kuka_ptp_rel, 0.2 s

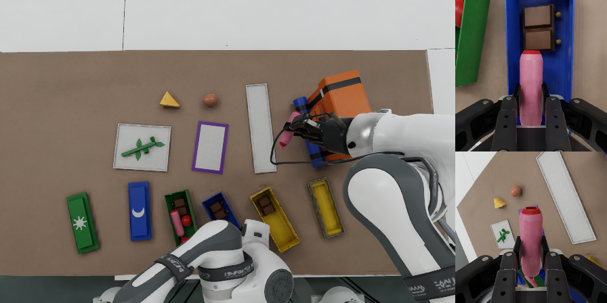R joints 5 -4 7 -120 42 133 15, 581 -166 262, 27 55 -79, -34 -71 -62, 26. L joints -15 15 -52 -123 28 117 -107, 284 -5 47, 9 28 -95, 46 -86 -21, 26. Camera 450 -11 870, 12 1 -99, -1 -100 -1

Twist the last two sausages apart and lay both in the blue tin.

R: GRIP(0.0)
L: PTP_REL {A1 -0.03, A2 -0.11, A3 0.03, A4 -0.02, A5 -0.08, A6 0.03, A7 -0.02}
L: GRIP(0.0)
